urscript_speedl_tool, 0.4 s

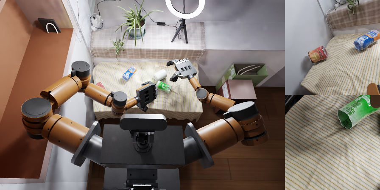R 244 1265 766, -35 93 -8, -22 -17 -96, 111, tips -95 -59 161, -149 -176 145, -125 -198 142, -37 -90 44, -19 -109 35. L -3 1228 586, -53 69 49, 52 -18 83, 118, tips -95 57 161, -154 182 141, -129 204 139, -37 91 42, -19 109 34. Camera 1391, 0 91 42, 100 -1 0

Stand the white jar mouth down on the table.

speedl(in_tool([-0.133, -0.068, 0.065, -0.37, 0.24, -0.41]), a=5) # right
rq_move(66) # right
set_thumb([0.000, 0.000, 0.000]) # right
set_index([0.000, 0.000, 0.000]) # right
set_middle([0.000, 0.000, 0.000]) # right
set_ring([0.000, 0.000, 0.000]) # right
set_little([0.000, 0.000, 0.000]) # right
speedl(in_tool([0.000, 0.000, 0.000, 0.00, 0.00, 0.00]), a=5) # left
rq_move(56) # left
set_thumb([0.000, 0.000, 0.000]) # left
set_index([0.000, 0.000, 0.000]) # left
set_middle([0.000, 0.000, 0.000]) # left
set_ring([0.000, 0.000, 0.000]) # left
set_little([0.000, 0.000, 0.000]) # left
